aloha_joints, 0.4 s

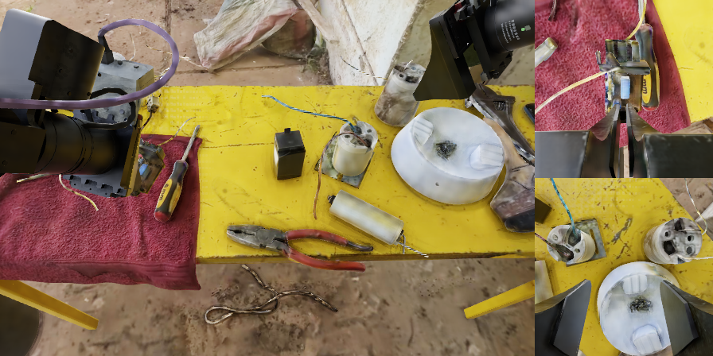R joints 1 96 81 -42 -29 -36, 403 -241 159, 47 49 -73, 71 -70 -1, 71. L joints -24 80 49 -24 -2 -4, 298 180 76, 53 -20 -83, -33 -94 1, 6. Camera 37 17 479, 54 -5 -84, -5 -100 3
[-0.417, 1.404, 0.856, -0.423, -0.036, -0.074, 0.07, 0.011, 1.681, 1.416, -0.731, -0.504, -0.630, 0.82]

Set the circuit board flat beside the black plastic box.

[-0.574, 1.574, 1.045, -0.461, -0.132, -0.203, 0.00, -0.041, 1.698, 1.392, -0.699, -0.571, -0.706, 0.82]
